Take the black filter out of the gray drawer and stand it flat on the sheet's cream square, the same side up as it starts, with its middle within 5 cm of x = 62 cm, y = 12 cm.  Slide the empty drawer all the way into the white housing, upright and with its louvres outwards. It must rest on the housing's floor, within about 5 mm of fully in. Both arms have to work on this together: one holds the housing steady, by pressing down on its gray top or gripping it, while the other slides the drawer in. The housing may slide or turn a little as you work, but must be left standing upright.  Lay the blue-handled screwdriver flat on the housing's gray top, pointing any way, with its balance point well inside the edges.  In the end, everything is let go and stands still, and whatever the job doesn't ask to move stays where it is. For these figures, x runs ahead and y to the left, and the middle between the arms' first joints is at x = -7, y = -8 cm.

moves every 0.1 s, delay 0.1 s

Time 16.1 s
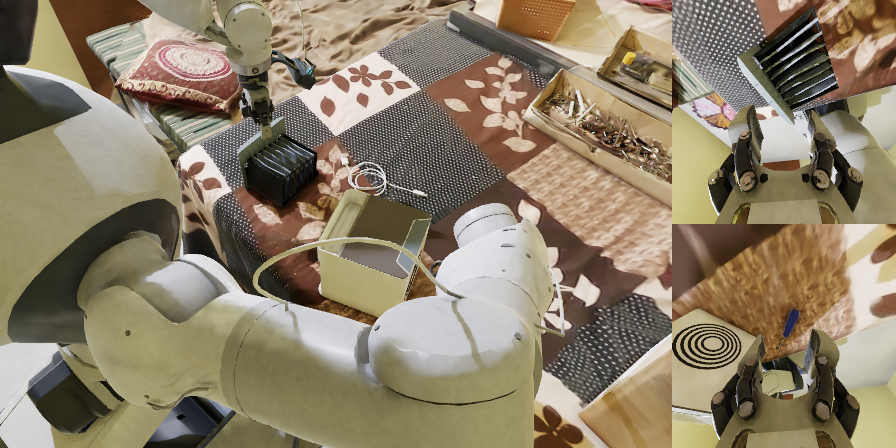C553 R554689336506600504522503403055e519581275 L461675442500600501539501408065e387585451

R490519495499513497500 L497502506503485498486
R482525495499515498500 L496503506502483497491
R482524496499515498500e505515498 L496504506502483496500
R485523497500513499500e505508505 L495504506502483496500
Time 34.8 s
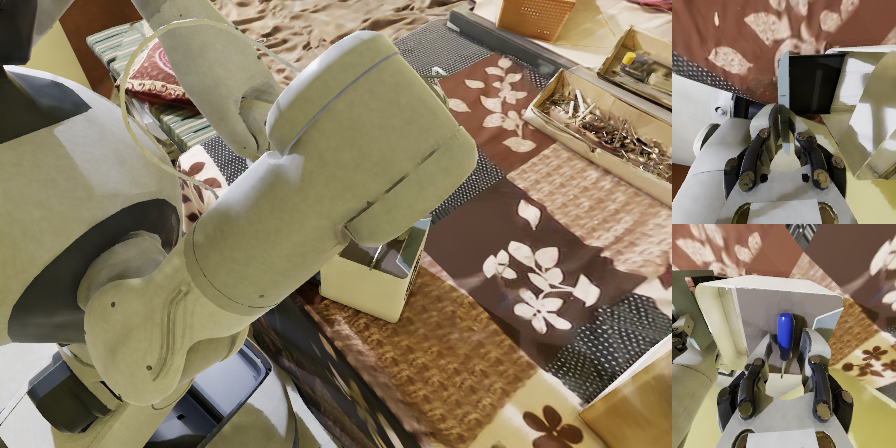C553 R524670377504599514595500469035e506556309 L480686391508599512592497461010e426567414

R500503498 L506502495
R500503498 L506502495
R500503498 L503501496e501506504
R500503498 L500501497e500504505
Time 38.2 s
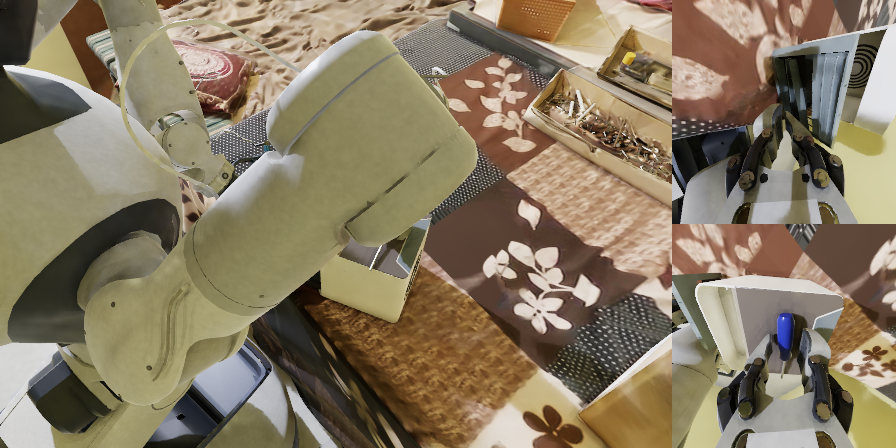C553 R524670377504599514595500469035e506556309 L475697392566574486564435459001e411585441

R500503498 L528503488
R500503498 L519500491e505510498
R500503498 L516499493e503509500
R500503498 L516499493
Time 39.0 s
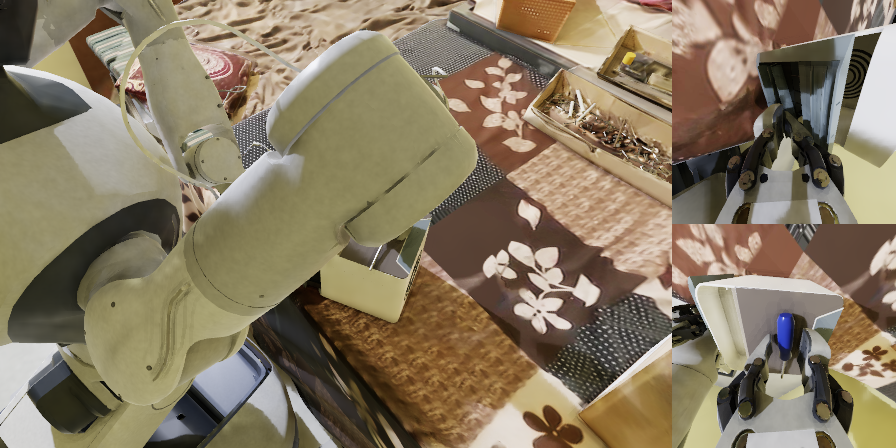C553 R524670377504599514595500469035e506556309 L489698386567573485563434459000e417592437

R500503498 L509499495
R500503498 L508499496
R500503498 L507500496
R500503498 L508500496
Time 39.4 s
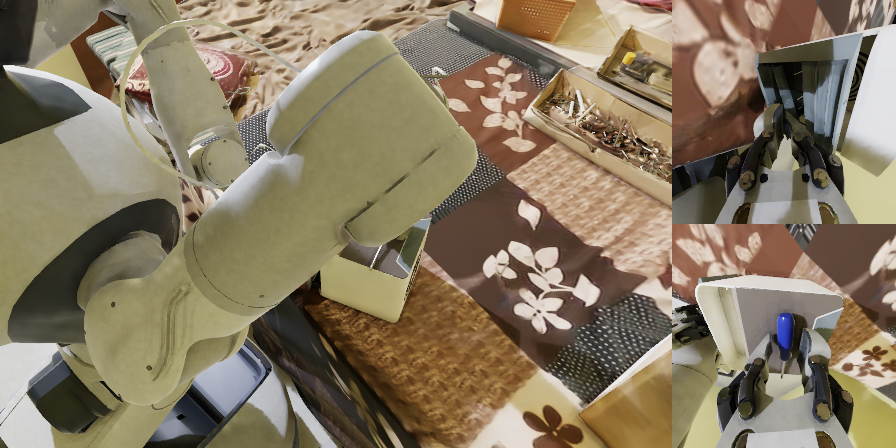C553 R524670377504599514595500469035e506556309 L492698385567573485563434459000e419592436

R500503498 L507500496
R500503498 L504499498
R500503498 L501499499
R500503498
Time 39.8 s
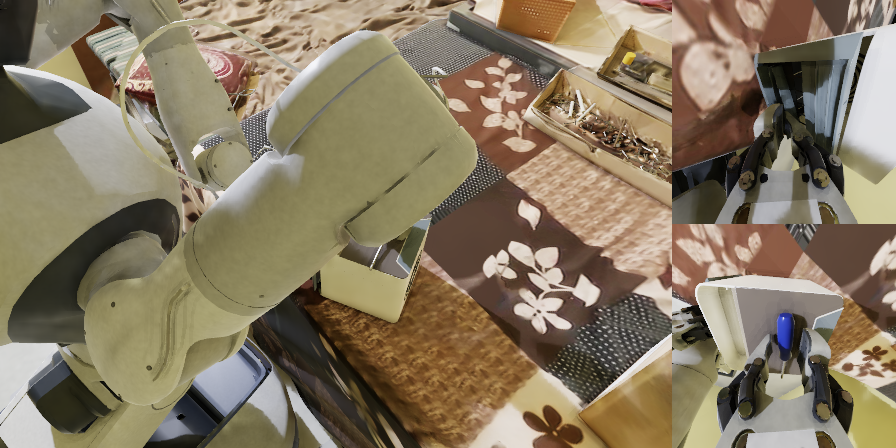C553 R524670377504599514595500469035e506556309 L494698384567573485563434459000e420593435

R500503498
R500503498
R500503498
R500503498
R500503498
R500503498 L503500498
R500503498 L506500497
R500503498 L507500498
R500503498 L506500498
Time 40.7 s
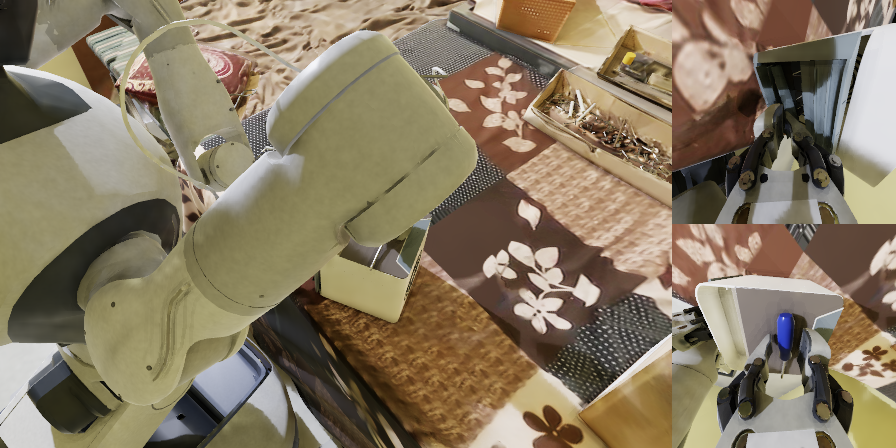C553 R524670377504599514595500469035e506556309 L495698383567573485563433460000e421593435

R500503498 L507500498
R500503498 L506500497
R500503498 L507500498
R500503498 L507500497
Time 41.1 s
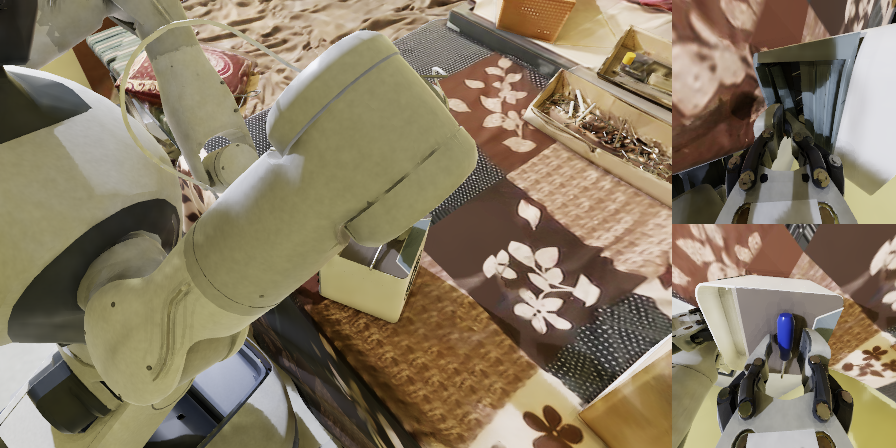C553 R524670377504599514595500469035e506556309 L498698382567573485563434460000e422594434

R500503498 L507500498
R500503498 L500500500
R500503497 L500500500500500500500
R500503497
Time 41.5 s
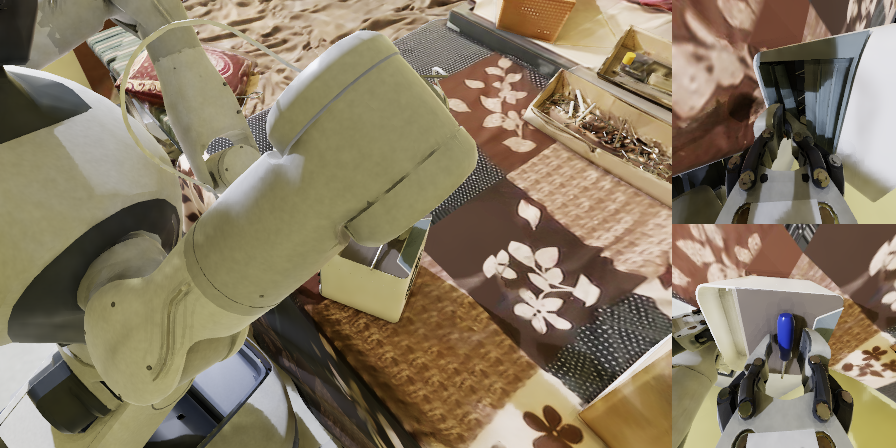C553 R524670377505599514595500469035e506556309 L498699382567573485564434460000e422594433

R500503497
R500503497
R500503497
R500503497 L488496507
R500503497 L474492513
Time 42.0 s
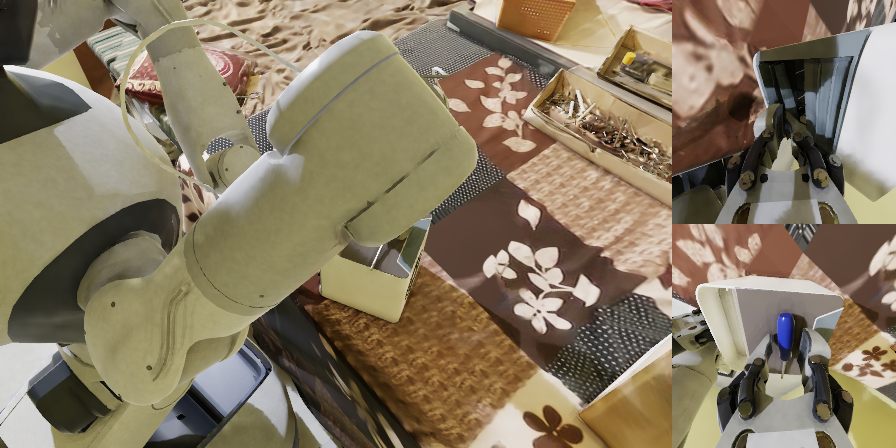C553 R524670377505599514595500469035e506556309 L498698382567573485563434460000e421593434

R500503497 L470492515
R500485497 L473485520502502503516
R500468497 L476477527503505505516e469470516
R513462496503500499505 L483468535505507506535e463462514
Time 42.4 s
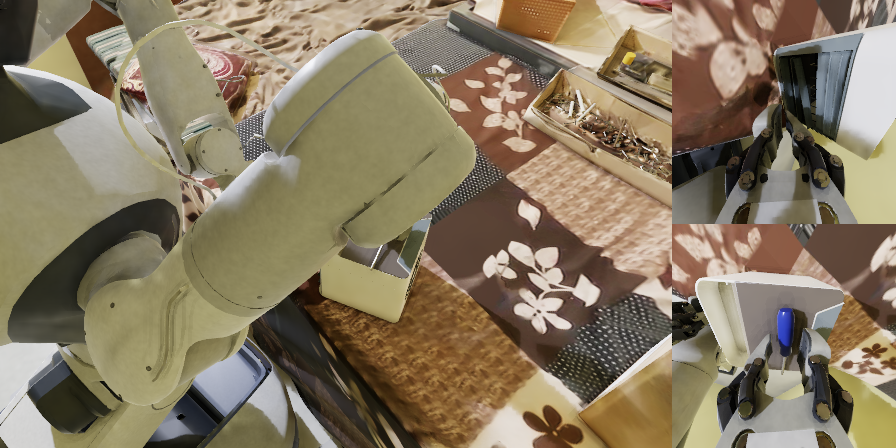C553 R524667375504599512595500469035e505555307 L487694388564575484564436457009e414586438

R524466492506500497505 L487465537505507507525
R532478485507501497513 L492467533505506506536
R533485484508501498511 L493472529505505505524
R531490484508502498507 L493477524504504504514
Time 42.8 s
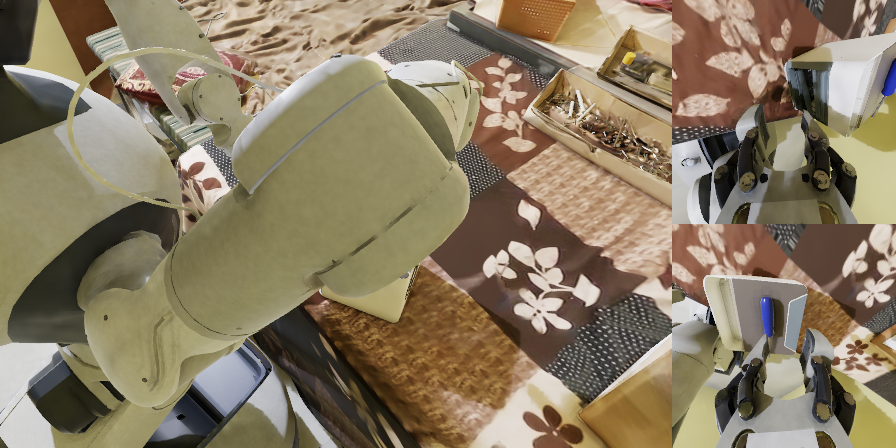C553 R533656372506598520595500470045e503553297 L482681401554582483566446447052e402572441

R521492489505502498500 L496484518503502502500e484489501
R517494491504501499510 L499493509e492498502
R517494492504500499510 L500499502
R517494492504501499506
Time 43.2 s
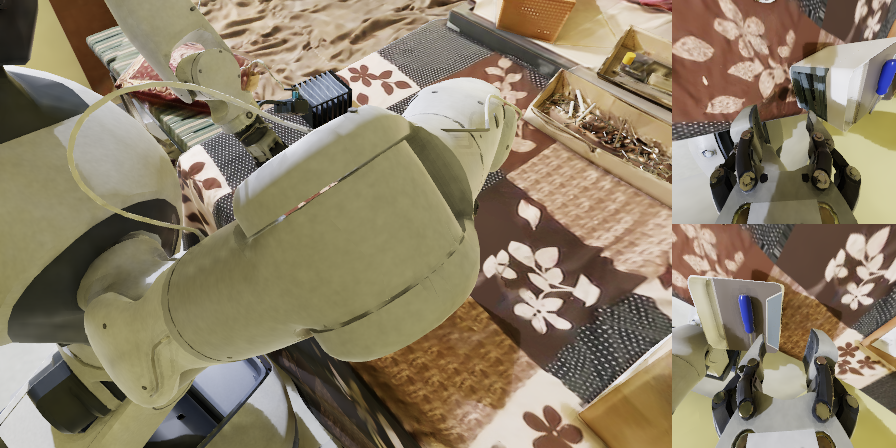C553 R541653368508596527595500469055e503555289 L480676406551584484566449444060e397567441

R514495494504501499500
R511496494503501499500
R509496495
R508496496502501499500
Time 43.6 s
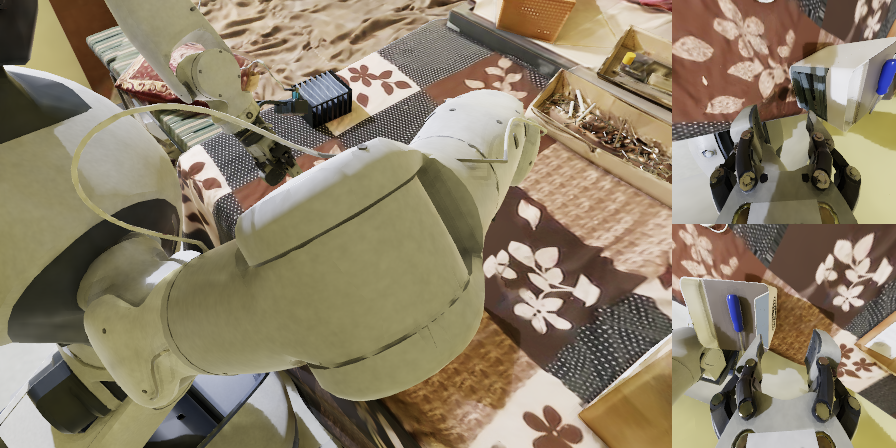C553 R546652365510595531595500469058e504556285 L480676406551584484565449444060e397567441

R508497496e502505490
R507498496502500500500
R507497497503500500500
R505497498
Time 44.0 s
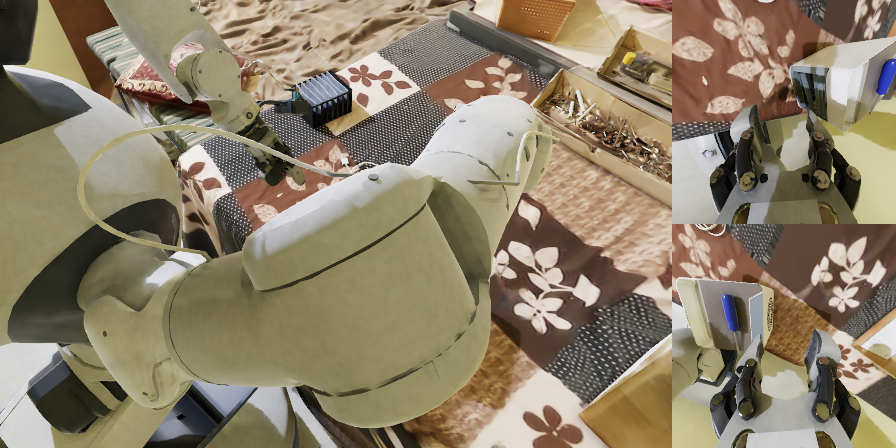C553 R549651364510594533595500469058e504558282 L480676406551584484565449444060e397567441

R502498499
hold
hold
hold
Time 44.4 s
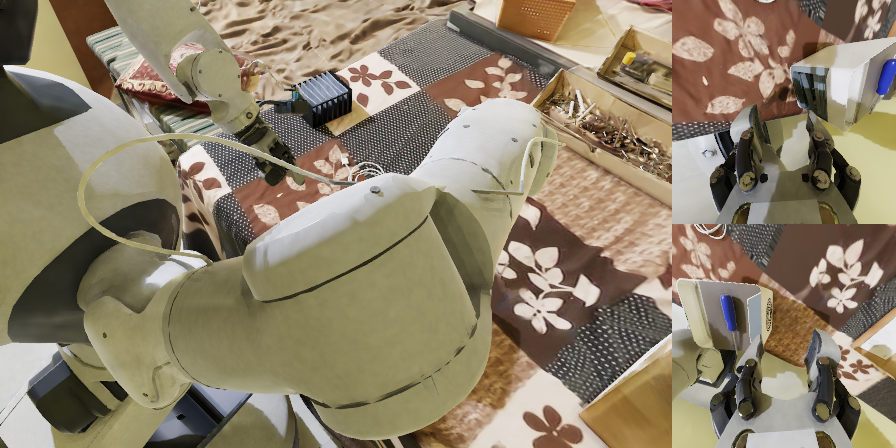C553 R550651364510593534595501469058e504558281 L480677406551584484565449444060e397567441

hold
hold
hold
hold
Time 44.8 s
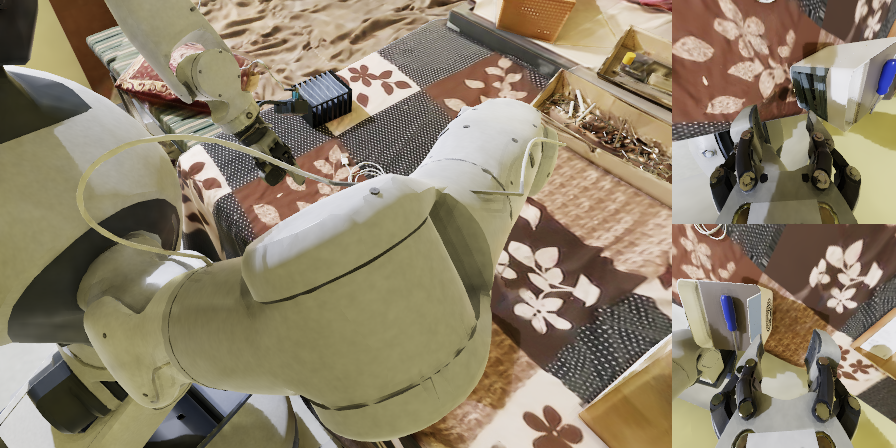C553 R550651364511593534595501469058e504558281 L480677406551584484565449444060e397567441

hold
hold
hold
hold
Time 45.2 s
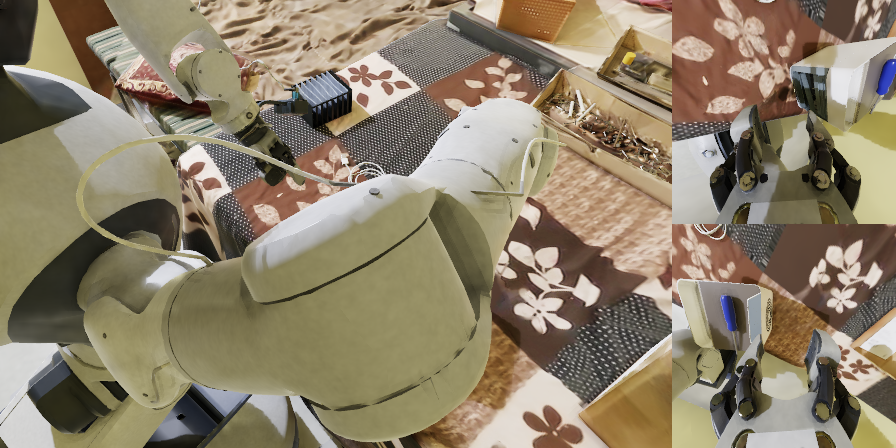C553 R550651364511593534595501469058e504558281 L480677406551584484565449444060e397567441

hold
hold
hold
hold
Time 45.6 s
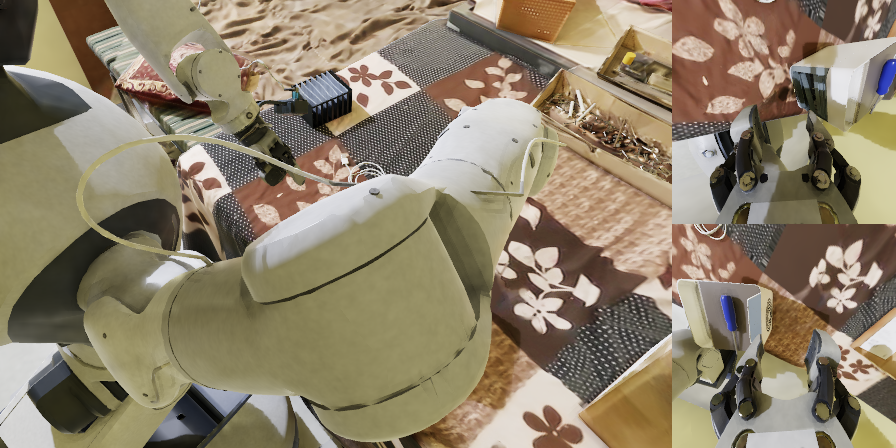C553 R550651364511593534595501469058e504558281 L480677406551584484565449444060e397567441

done
